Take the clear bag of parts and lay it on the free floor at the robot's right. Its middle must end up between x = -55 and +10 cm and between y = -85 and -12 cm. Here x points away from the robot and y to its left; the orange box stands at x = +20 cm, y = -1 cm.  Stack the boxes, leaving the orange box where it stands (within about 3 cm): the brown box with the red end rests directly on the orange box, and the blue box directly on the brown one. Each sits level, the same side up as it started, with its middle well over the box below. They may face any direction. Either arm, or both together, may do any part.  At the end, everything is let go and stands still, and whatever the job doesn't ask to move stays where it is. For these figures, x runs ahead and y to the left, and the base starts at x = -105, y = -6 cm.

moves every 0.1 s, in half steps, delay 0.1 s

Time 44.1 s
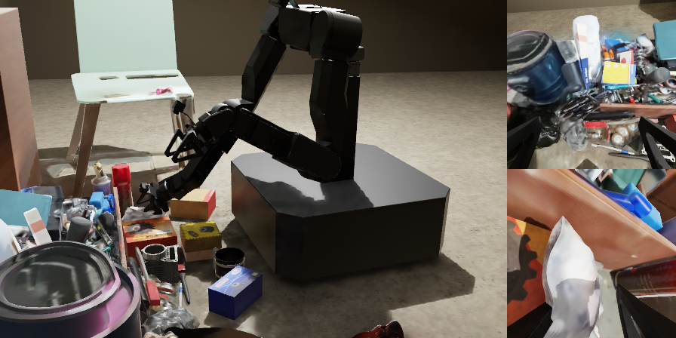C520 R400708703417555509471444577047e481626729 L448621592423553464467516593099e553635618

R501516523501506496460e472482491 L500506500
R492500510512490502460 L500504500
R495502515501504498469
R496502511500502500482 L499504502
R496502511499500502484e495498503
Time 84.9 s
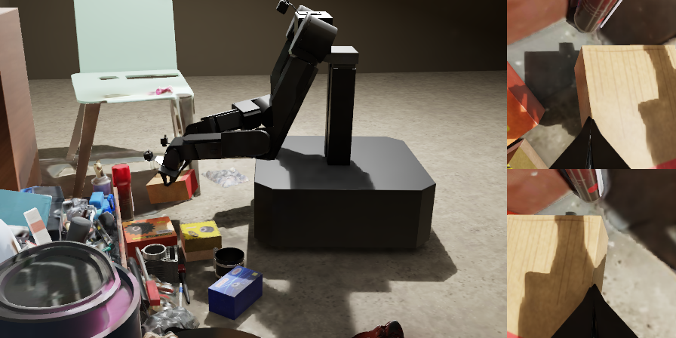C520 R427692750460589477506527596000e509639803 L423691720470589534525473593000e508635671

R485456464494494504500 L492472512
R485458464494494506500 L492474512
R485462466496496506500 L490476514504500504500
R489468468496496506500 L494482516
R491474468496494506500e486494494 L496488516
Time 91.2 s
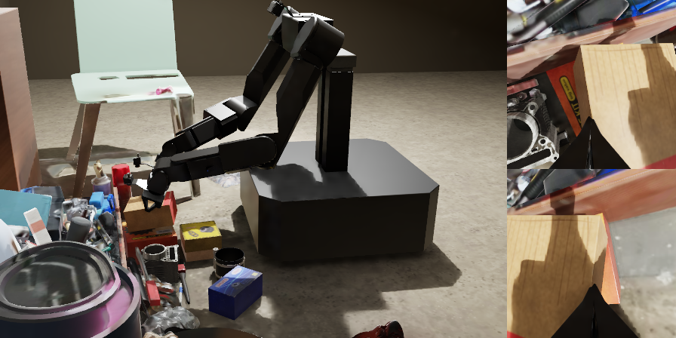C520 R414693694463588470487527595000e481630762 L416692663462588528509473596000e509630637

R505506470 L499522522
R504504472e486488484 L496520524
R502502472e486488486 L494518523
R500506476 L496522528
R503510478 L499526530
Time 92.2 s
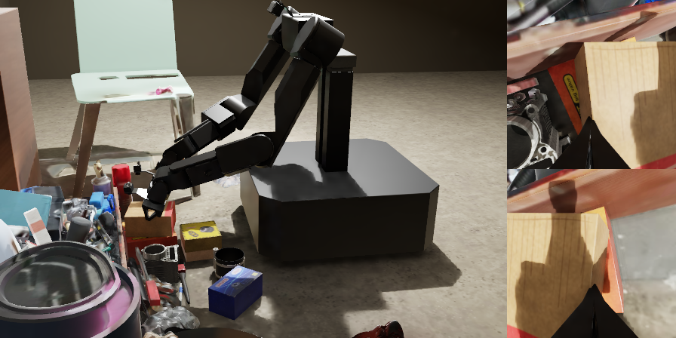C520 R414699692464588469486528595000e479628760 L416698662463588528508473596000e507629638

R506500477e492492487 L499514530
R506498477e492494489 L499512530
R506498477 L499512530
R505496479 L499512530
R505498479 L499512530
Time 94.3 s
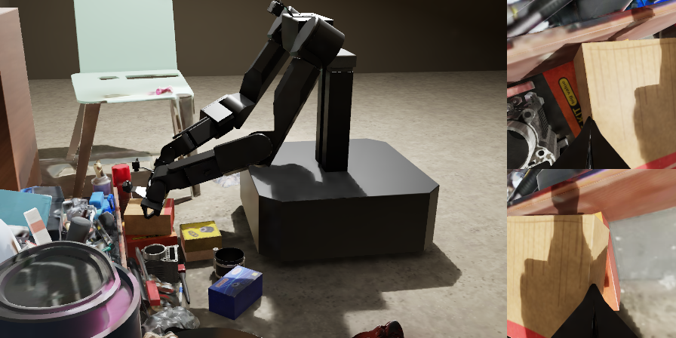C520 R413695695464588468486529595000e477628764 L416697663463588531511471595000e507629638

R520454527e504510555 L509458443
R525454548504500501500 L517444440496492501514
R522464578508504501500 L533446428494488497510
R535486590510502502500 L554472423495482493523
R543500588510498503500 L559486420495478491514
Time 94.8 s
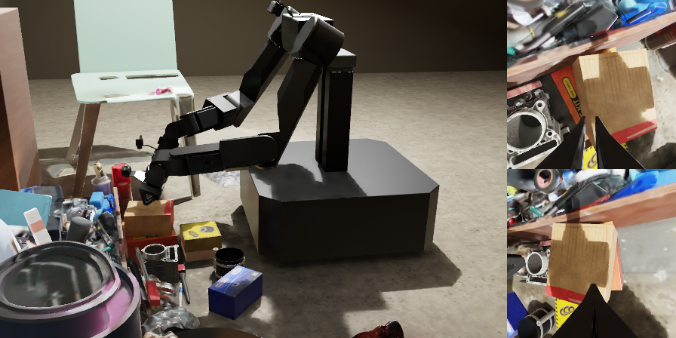C520 R417675696462585463481532593000e477628775 L417682660463587531511470595013e512629633

R535518574510500500500 L547498432495482491508
R532524582510500500500 L550512427493478491515
R533524590512498504500 L561522418494472487515
R536530597514500504500 L570530416494474485509
R538534599514500500500 L570534412492472485516
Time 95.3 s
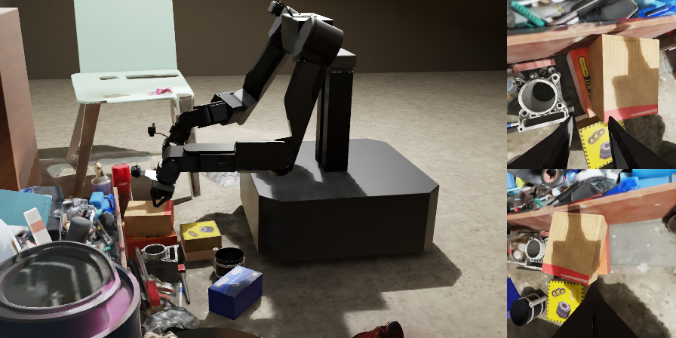C520 R425669707459583462472529592000e481630790 L428680652465590526495470595037e522632630

R541526589512498502500 L568526411492470485515
R534522592512500504500e543508573 L568524413492472485508
R536526595512500502500 L570528410492472485513
R538526595510500502500 L572528410492470485513
R530520596512502504500 L570528412490472484508
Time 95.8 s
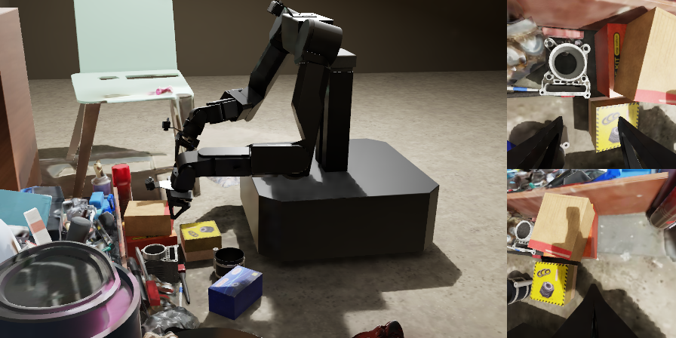C520 R435667719457582462464524590000e488630805 L441683642469593519474472592059e533634628

R530520598514502504500 L572528412491472482511
R534518594512500504500 L574524412493470483510
R534518594512500504500 L572524412492472485506
R534520596514500502500 L574526412490472484510e546484466
R532516594514500504500 L576524411491470482510e544480464
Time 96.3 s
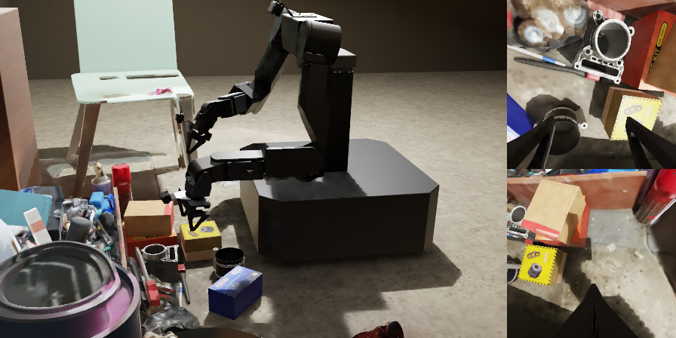C520 R443665733455580461457518588000e495626821 L454687631476596513453477585074e543635626

R529514591513502506500 L574522414490474484506
R532518596514500504500 L575524420493474483511
R532514594512500504500 L579524419493470483510
R530514598514502502500e553464567 L576520412490472484506
R530514594514500502500 L578520415493472483509e538476465
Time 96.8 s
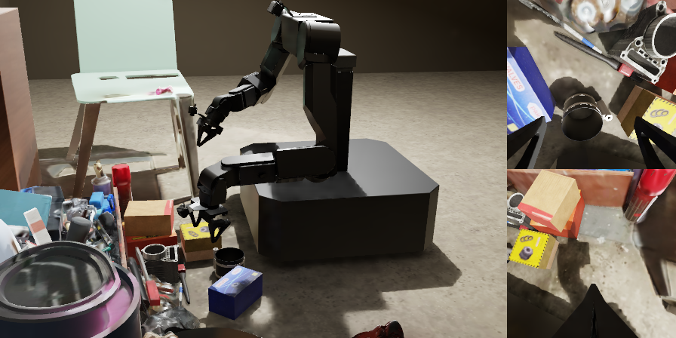C520 R451661747452578461449512585000e503618835 L468691620484598507435484574091e551633623

R529514589513500506500 L575518416493472483509e532474462
R527514591514502504500 L572516414488476484506
R517518573512504500500 L556518436490482486500
R513518563512504500500 L553518441492484487500
R511518560510504502500 L550514437492482489500
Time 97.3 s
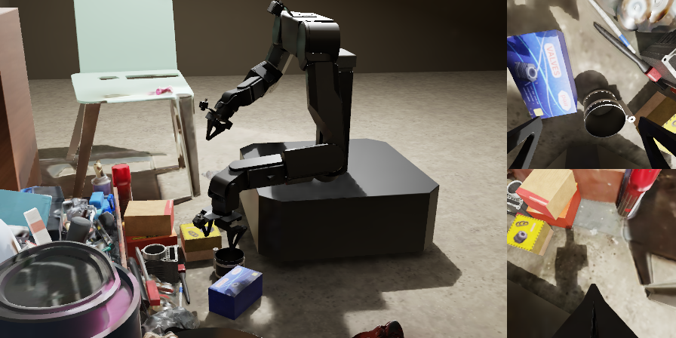C520 R458659757449576460445507583000e511610846 L478693613490599505424489564099e556630619

R514520567512504500500 L555514433492482487500e519476470
R510524564512504498500 L554516437492484487500e517474468
R506520554510504500500 L548512435490488486500
R504522551512506498500 L546516450494488487500
R504522551512506498500 L546518452494488487500
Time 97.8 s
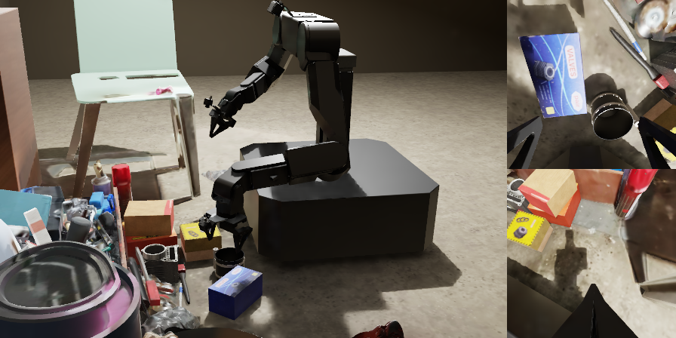C520 R461658762448575459442505582000e513605850 L481693608492600503419492558099e557628617

R502520551510506500500 L546518448494488487500
R506522555512506500500 L547516446494488489500
R504524553512506498500 L547514446492488489500e512478476
R501522545510506498500 L542512448492488489500e510478475
R496522542510506498500 L536506447490494488500
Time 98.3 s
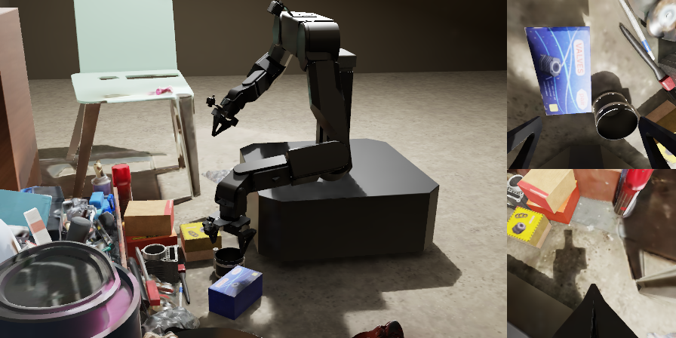C520 R463658764448575460442503581000e515602852 L484695607494600504417493555099e558627616

R496524540510506498500 L531508458493494491500
R496524542510506498500 L529510458493494491500
R496524542510508498500 L529508458493494491500
R495520534509506497500 L531508458493492491500
R497518520504504499500 L523506467495494495500
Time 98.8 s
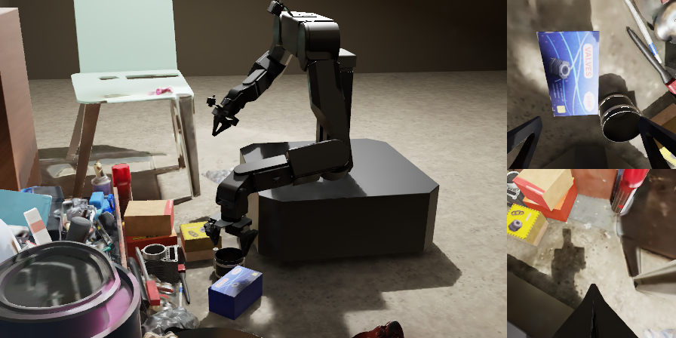C520 R463658767448576461442502582000e515601853 L486695604496600502416496554099e559626614

R496512516 L515508482
R501508508 L510506489
R499504504 L503500492
L499498494
L499500496
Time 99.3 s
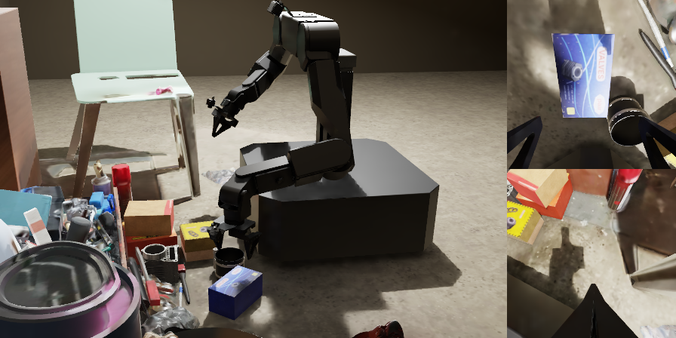C520 R463660769448577463443501582000e516600853 L489696602498600501415498553099e559625614

hold
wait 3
L500514498
L503524496
L507552497
L504572499
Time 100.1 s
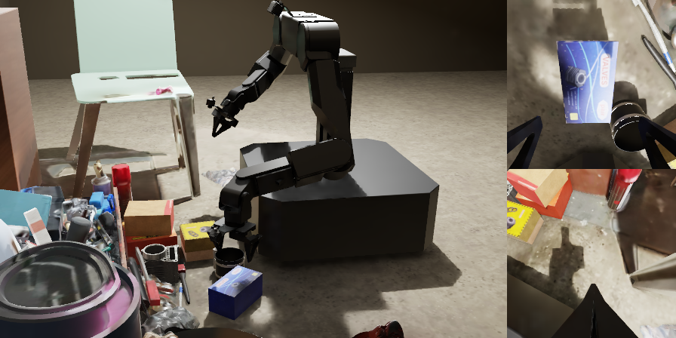C520 R463660769448577463443501582000e516600853 L489698598498600498415499553099e559626614

L505586509507496495500
L500588514507496497500
L490560513
L497560520507496497500
L493568519
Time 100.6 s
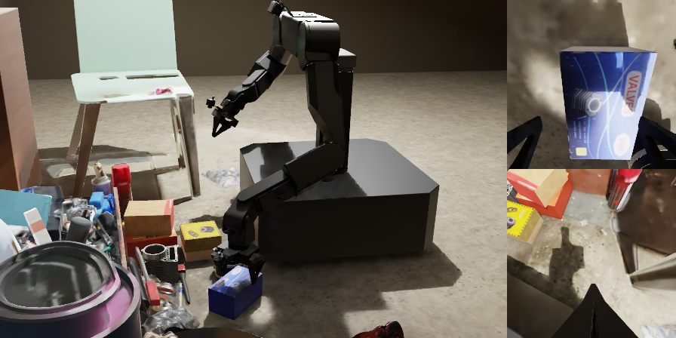C520 R463660769448577463444501583000e516600853 L492713595500600497415501552099e555629618

L490570525
L494570525
L500574524
L501578522
L505574519503496494460
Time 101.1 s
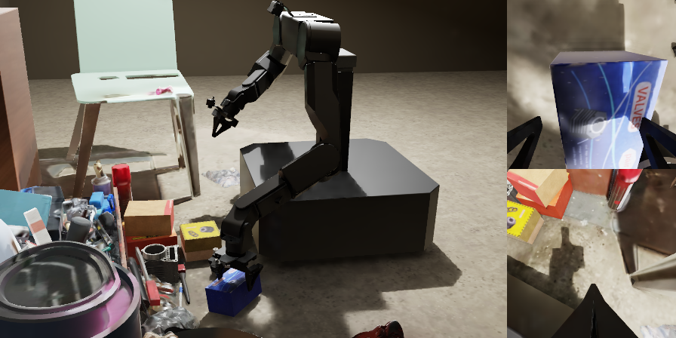C520 R463660769448577463443501582000e516600853 L488717596496600499415497553099e552630619

L518572513501496492460
L500500500500500500460 B500500500
L500500500500500500460
L497504504500500500460
L497504504500500500460
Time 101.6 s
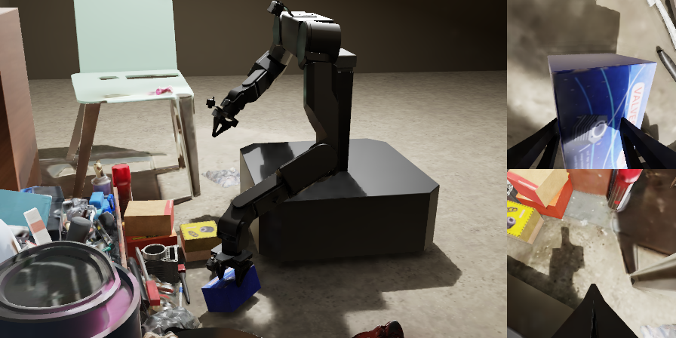C520 R463660769448577463443501582000e516600853 L486716596494600500415495553058e551631619

L495504505500500500460
L495506505
L495506505
L495506505
L495504505500502500514
L497502506500502500510
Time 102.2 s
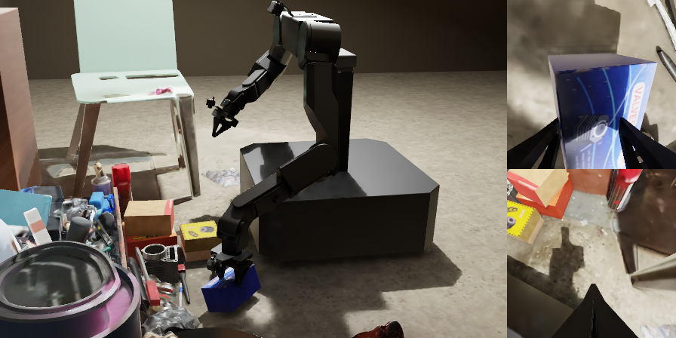C520 R463660769448577463443501582000e516600853 L486716596494600500415495553057e551631619

L499498506500500500520
L500494512500500498512
L503492517500502498519
L493482519502504500513
L491476519500504500518
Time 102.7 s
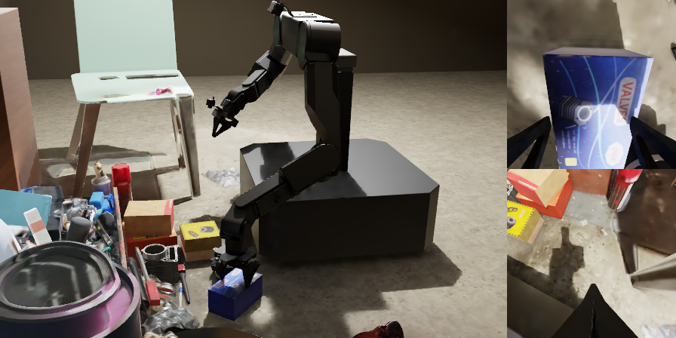C520 R463660769448577463443501582000e516600853 L489716596497600500414498551084e553630619

L500476512498502498513
L502482514500504498507
L498488514
L494494513
L494496511
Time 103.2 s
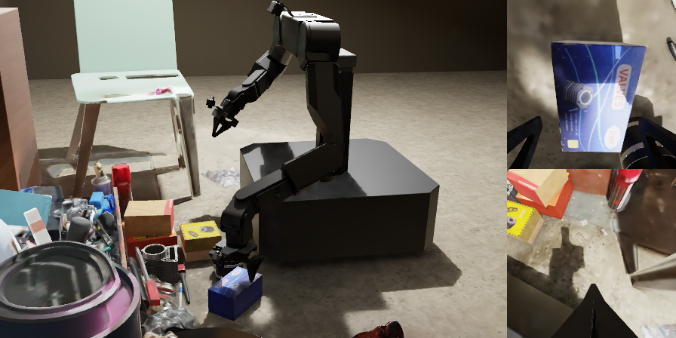C520 R463660769448577463443501582000e516600853 L490712598499600500414500550099e555630618

L492498511
L493498509
L493500509
L493500509
L495500507
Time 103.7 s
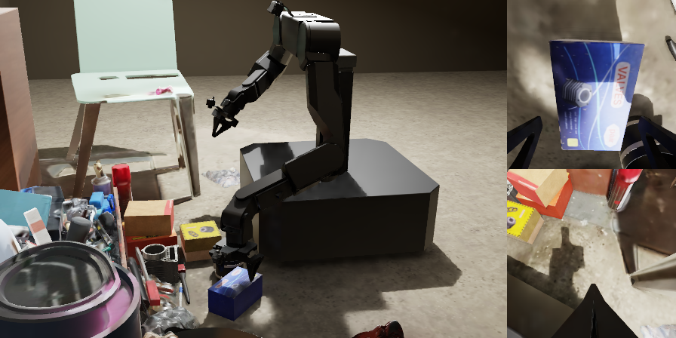C520 R463660769448577463443501582000e516600853 L490711598499600499414500551099e555630618

L495500505
L495500503
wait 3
L498504500
L498508500
L500516498
L502522498500502498500
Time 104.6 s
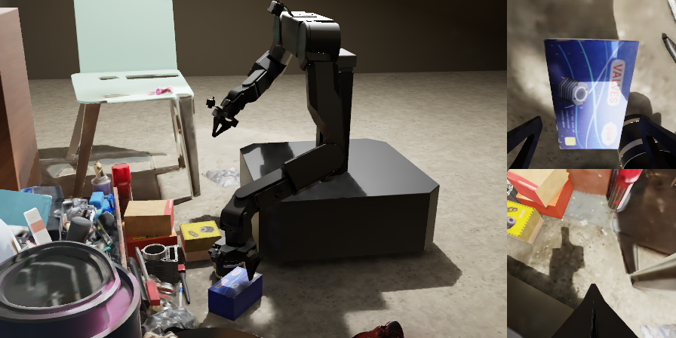C520 R463660769448577463443501582000e516600853 L489711599499600499415499552099e555630618

L506534501
L502538500
L500540502
L502544512
L503550519505498497500
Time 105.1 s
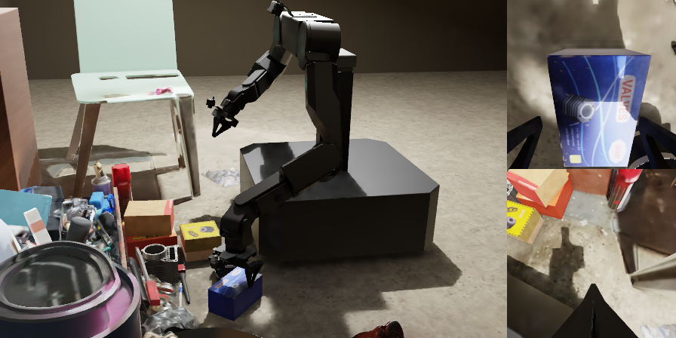C520 R463660769448577463443501582000e516600853 L490716596499600497416501554099e552630619

L503554517
L509554518505496495500
L507548517505496497500
L506538515
L507530517505496497500
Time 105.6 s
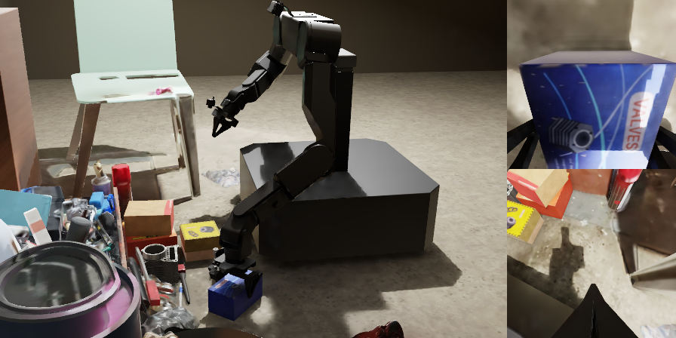C520 R463660769448577463443501582000e516600853 L489724596499600497416501555099e548632621

L505524517505498497481
L505520517504498499481
L510518514505496497489
L510518514
L510518512
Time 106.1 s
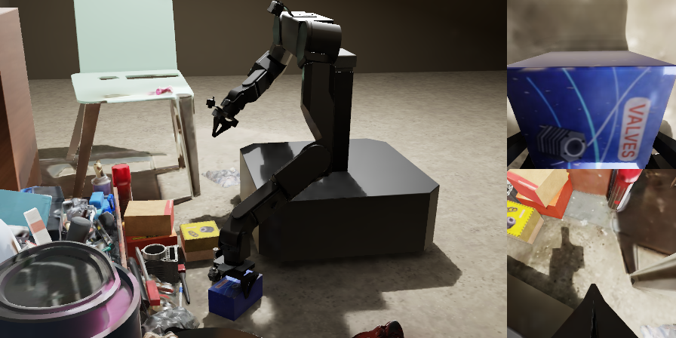C520 R463660769448577463443501582000e516600853 L488725596499600498417500555083e546632621

L512518512
L512516512503498496507
L510516512502498498490
L508514511
L506514511502498498460
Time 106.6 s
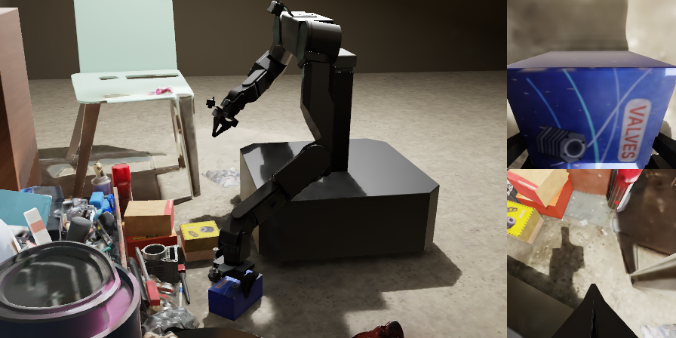C520 R463660769448577463443501582000e516600853 L488725596499600498416500554082e546632621

L504512511502498498460
L504514511502498498460
L506514511
L508514511
L510516512
L508514511
L508514511
L506514511
L504514511
L506514511
L508514511
L508508511
L506502511
L504484511
L502466510
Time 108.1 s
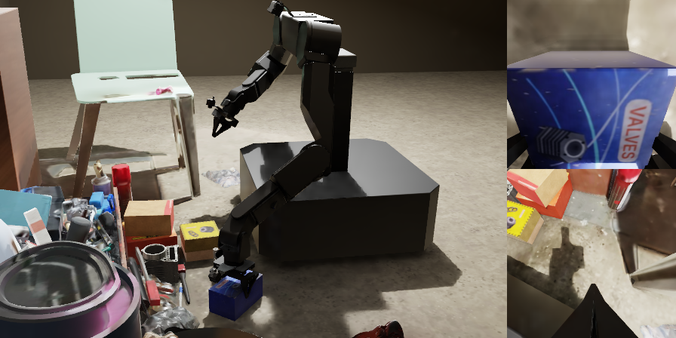C520 R463660769448577463443501582000e516600853 L489725597501600499415501553081e547632621

L493436505
L477406494497504508490
L469380477492506511490
L463366476494506513490
L466380483494506513490
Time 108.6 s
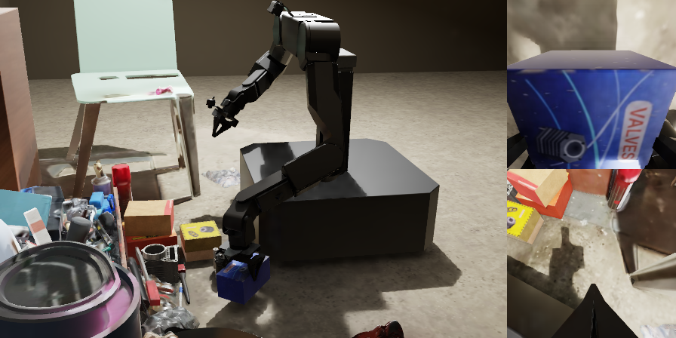C520 R463660769448577463443501582000e516600853 L494711601505600502414503552081e555629618

L472396486494506511490
L479422489497504508490
L484442487495504507490
L486462488495504507490
L488474488495504507490
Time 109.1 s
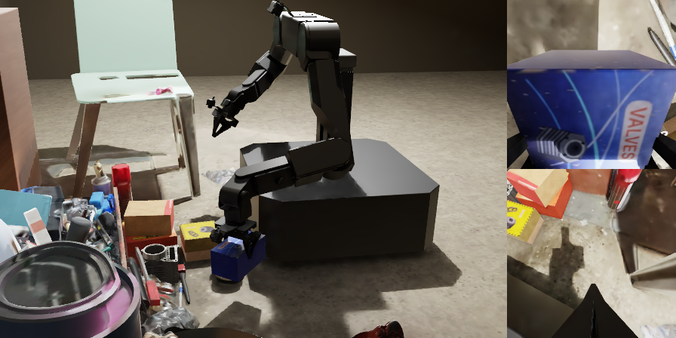C520 R463660769448577463443501582000e516600853 L490695600502600501415501553081e559624613

L490478486495502505490
L488478486497500506490
L486478486497502506490
L488478486497502506490
L490482488
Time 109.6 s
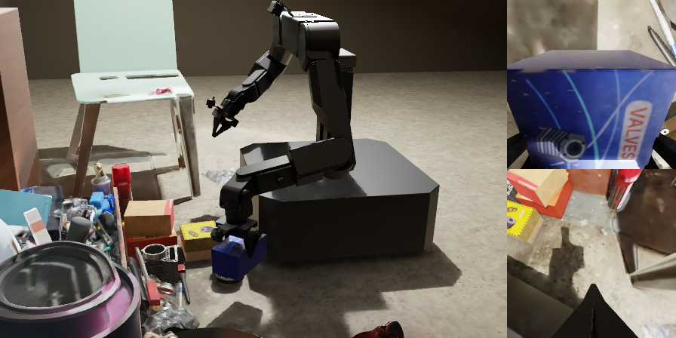C520 R463660769448577463443501582000e516600853 L491694600502600501416501554081e560624612

L493490493
hold
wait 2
L487496504
L478494511498504500490
L452484523498508502490
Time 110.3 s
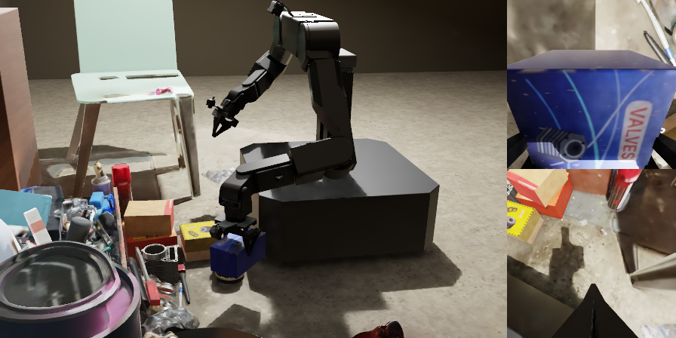C520 R463660769448577463443501582000e516600853 L490692599501600500416501554081e559623611

L433478538502514502490
L446484532501510504490e456488485
L448486535500510502490e452486484
L450484533499514496490
L430476536500514502490
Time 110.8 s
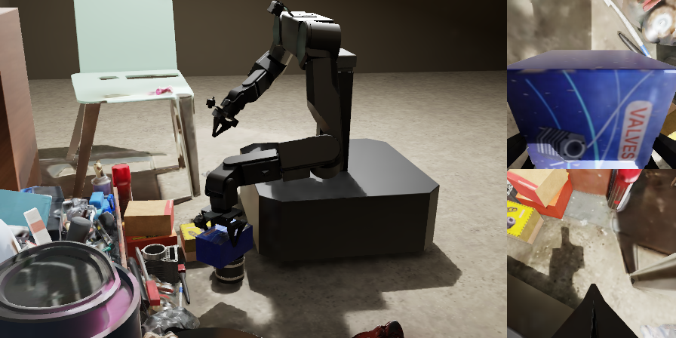C520 R463660769448577463443501582000e516600853 L479688605501600500420501560081e550621609

L448486522499508504490
L457494532502508500490e450488494
L453498543503510496490e440484495
L435484541498514498490
L450484512496506501490
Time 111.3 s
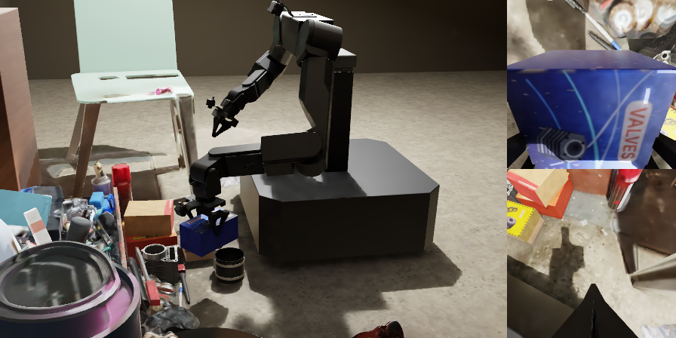C520 R463660769448577463443501582000e516600853 L467682613500600500426500567081e538618608

L455494527500506498490
L457504544503510494490e438488507
L437496555502512498490e424482510
L431486554498514500490
L435492557500512500490
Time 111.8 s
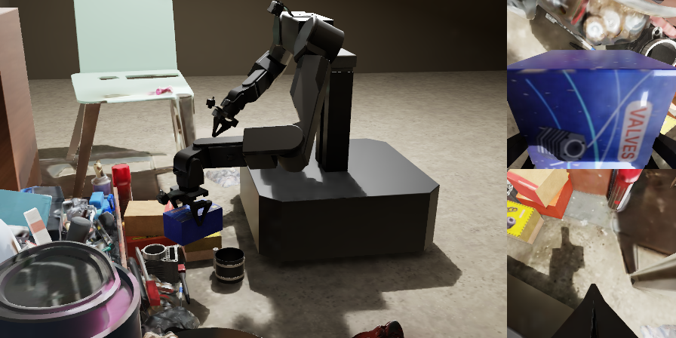C520 R463660769448577463443501582000e516600853 L455677619500600499431501573081e526614608

L444502564502512498490
L452508572500512498490e433494528
L452506574500512498490e431488530
L448502573498514498490
L462504549500508500490
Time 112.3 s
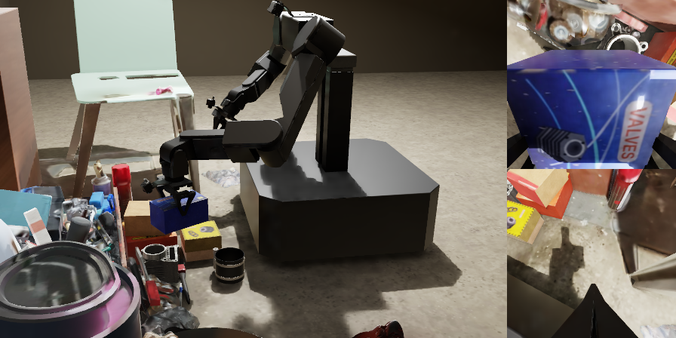C520 R463660769448577463443501582000e516600853 L443676632500600499439501579081e512611613

L468506552500508500490
L467508560500508498490e446490532
L452504576500512498490e431486542
L459496558498512500490
L459498554500508502490
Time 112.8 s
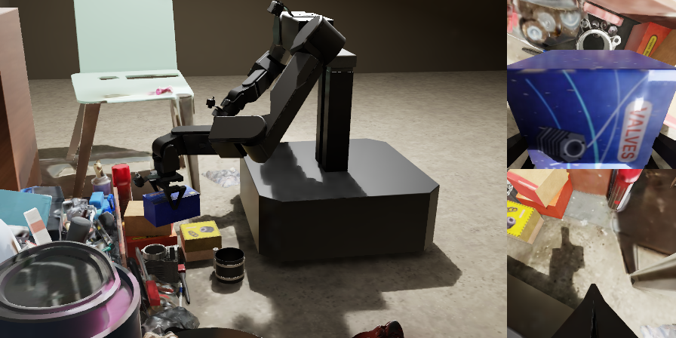C520 R463660769448577463443501582000e516600853 L436676645501600500445500583081e502610619

L461506557498508500490
L454506574498512500490
L462502561500510500490e450484539
L463498557500508500490e450478539
L458498552496510499490
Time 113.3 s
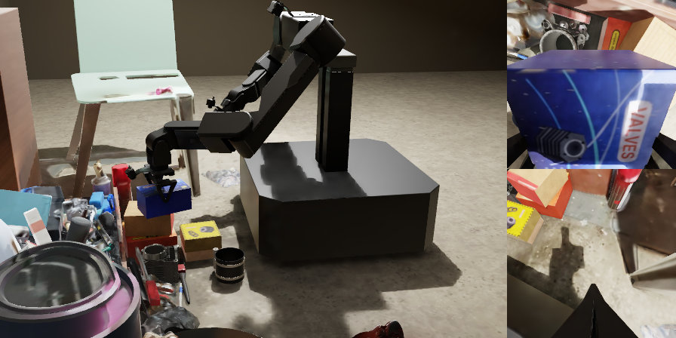C520 R463660769448577463444501583000e516600853 L429676657500600501452499587081e493609628

L449500567498512502490
L465498557498510502490
L465502555498508500490
L459504558498510500490
L456504562498508500490
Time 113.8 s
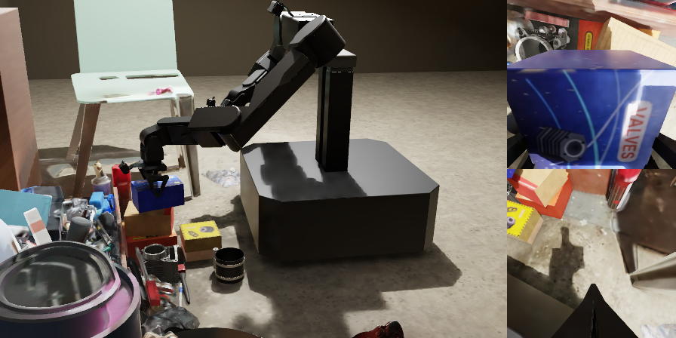C520 R463660769448577463444501583000e516600853 L422677668501600501458499591081e485607636

L462510561498508502490
L468518548498506502490
L479522531496504497490e470488548
L485522520e478490537
L484518510
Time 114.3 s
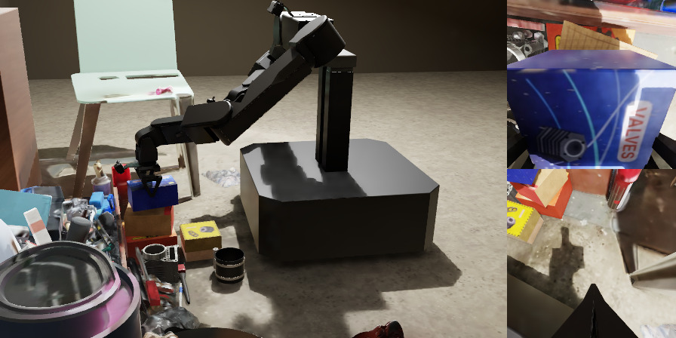C520 R463660769448577463444501583000e516600853 L416681678501600501463499593081e479606648

L486516510
L490516513
L493508517
L495508519
L495512519
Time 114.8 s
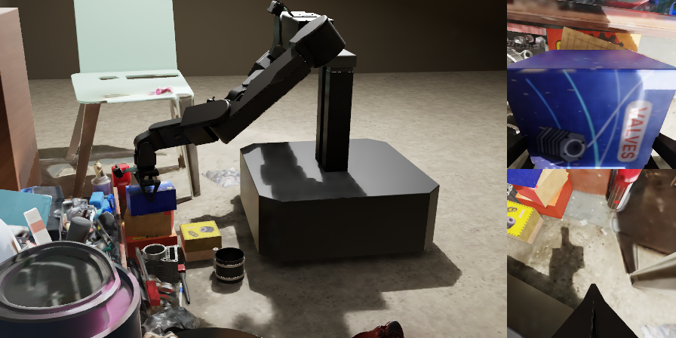C520 R463660769448577463444501583000e516600853 L415684677500600499464501593081e478606651

L497518520
L499516518
L501516518
L501514518
L501512518
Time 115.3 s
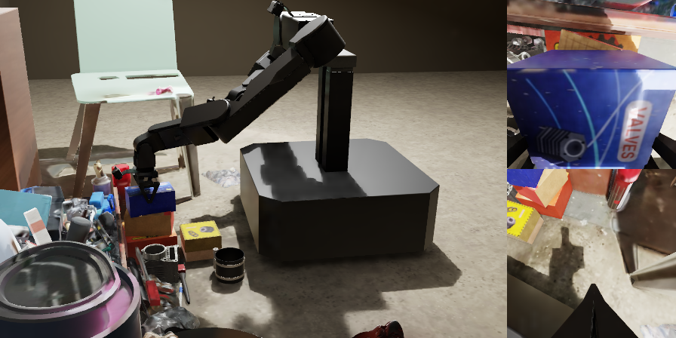C520 R463660769448577463444501583000e516600853 L414686677500600499464501593081e478606652

L501510518
L501510518
L502510516
L502510514
L502508514
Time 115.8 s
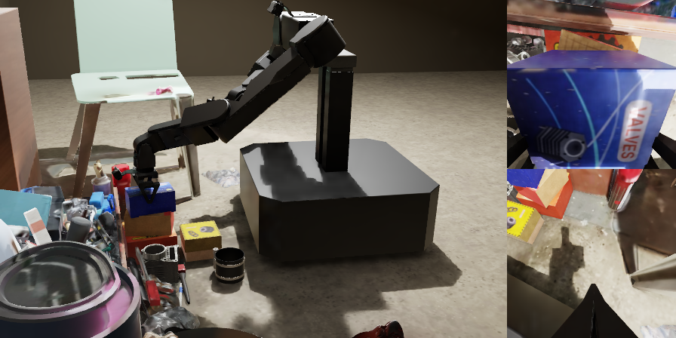C520 R463660769448577463443501582000e515600853 L414686677500600499463501593081e477606653

L500506512
L500506512
L502506512
L502506512
L500504512
L500504514
L502506512
L502506512
L500504514
L500504512502502500520
L502506512502502500519
L502506512502502500517
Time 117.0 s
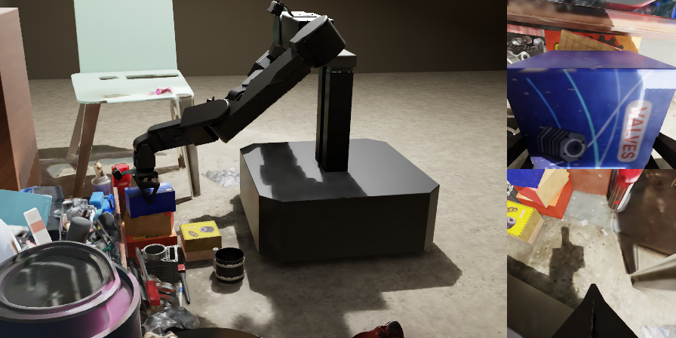C520 R463660769448577463443501582000e515600853 L414686677500600499463501593089e477606653

L502504510
L501502506
L501504504
L501504504
L502504502
L502504502
L502494502
L500484502
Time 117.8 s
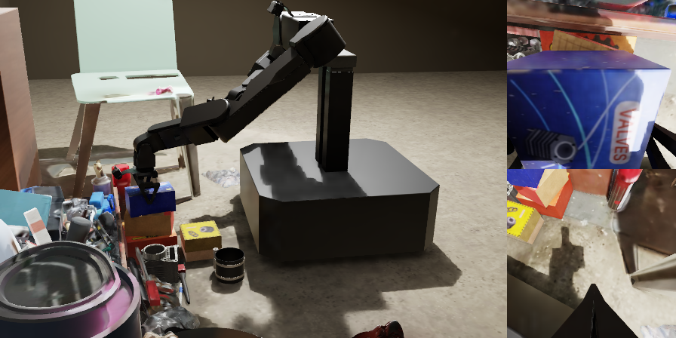C520 R463660769448577463443501582000e515600853 L414686678500600500464500593099e477606653

L500464502
L500446500
L501420496499504506500
L502400490497504508500
L505398495497506508500
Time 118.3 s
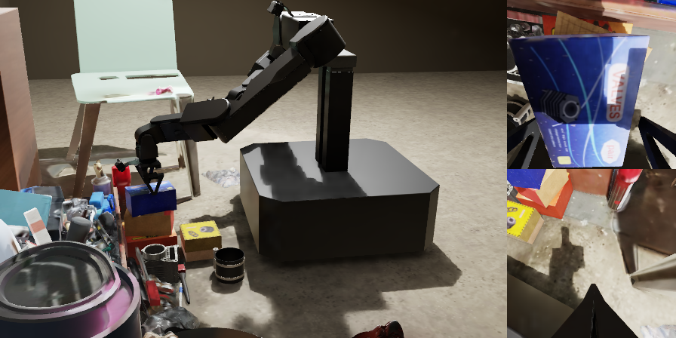C520 R463660769448577463443501582000e515600853 L417676681503600501461500592100e478605649

L513412494497506508500
L516440488497506506500
L515460484497504504500e496462461
L507480479e496468475
L496486473491502507500
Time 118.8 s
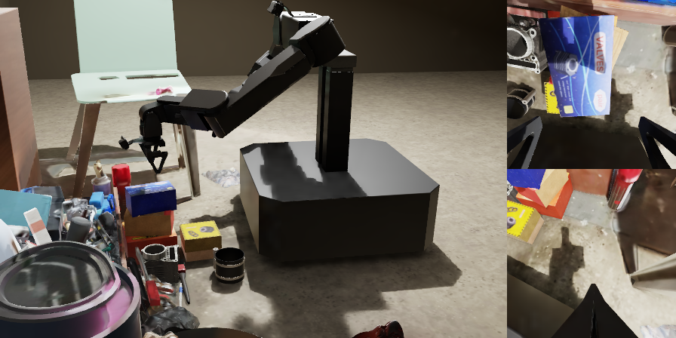C520 R463660769448577463443501582000e516600853 L420660684502600503463498593100e477597641

L499498478
L501504478
L501504478
L501504478
L501502482
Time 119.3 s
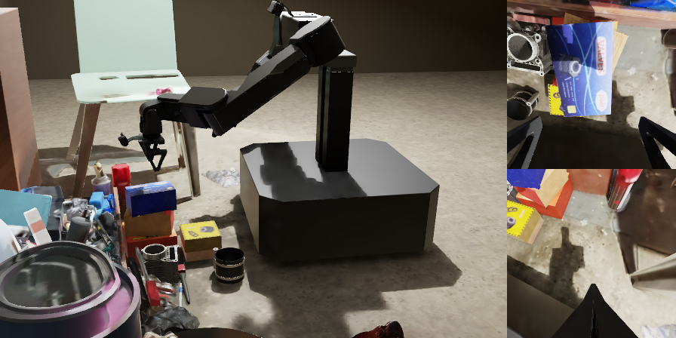C520 R463660769448577463443501582000e516600853 L420659682500600501464499593100e476595640

L502502490
hold
hold
hold
hold
